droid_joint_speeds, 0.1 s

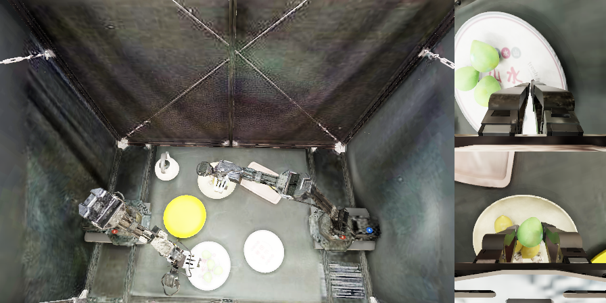R joints -21 42 -29 -3 77 -1, 196 25 59, 3 -5 -100, -95 31 -5, 34. L joints -28 7 48 4 7 70, -172 143 17, -21 -41 -89, 17 88 -45, 0. Camera -233 1 1252, 45 1 -89, 3 -100 0

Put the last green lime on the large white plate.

[0.00, 0.01, 0.00, 0.00, -0.01, 0.00, 1.00, -0.01, -0.02, -0.01, 0.01, 0.02, -0.01, 1.00]
